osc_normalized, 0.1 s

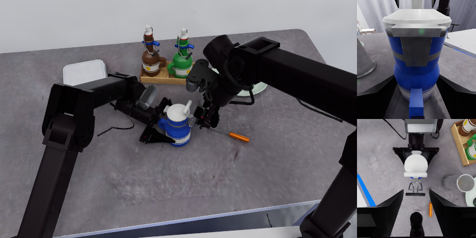R 322 -91 151, 18 35 -92, 89 -47 -1, 59. L 356 -24 33, -45 -84 -30, -88 47 0, 74. Camera -117 14 717, 60 -6 -80, -10 -100 0

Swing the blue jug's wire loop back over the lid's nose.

[0.004, 0.011, -0.021, 0.001, -0.003, -0.010, -0.37, 0.000, 0.000, 0.000, 0.000, 0.000, 0.000, 0.26]
